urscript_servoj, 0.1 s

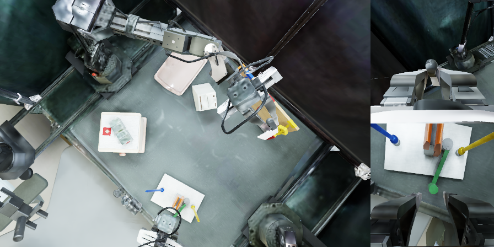R joints 45 22 1 -13 78 117, -261 -155 83, 30 2 -96, 39 -91 10, 34. L joints 25 12 -17 128 -36 -99, 162 -114 403, -6 -96 -26, -89 17 -43, 11. Camera -29 -15 885, 11 10 -99, 69 -72 0
servoj([0.7940, 0.3766, 0.0156, -0.2309, 1.3619, 2.0381]) # right
rq_move(114) # right
servoj([0.4346, 0.2043, -0.2963, 2.2369, -0.6203, -1.7323]) # left
rq_move(208) # left

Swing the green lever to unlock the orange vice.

rq_move(113) # right
servoj([0.5139, 0.2166, -0.3575, 2.2317, -0.7169, -1.7607]) # left
rq_move(255) # left
